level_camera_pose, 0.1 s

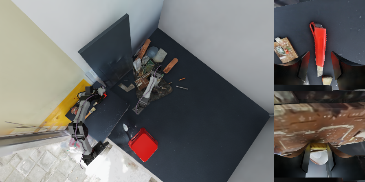R 151 1402 561, -25 95 18, -78 -9 -61, 42. L -358 1138 238, 34 88 33, 72 -2 -70, 57. Camera 1524, 0 96 26, 100 0 0
R538850390475595518422491439042 L411785310534588533572498430057

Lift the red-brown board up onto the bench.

R536834386479595522429500430000 L411773308535587534572499430058
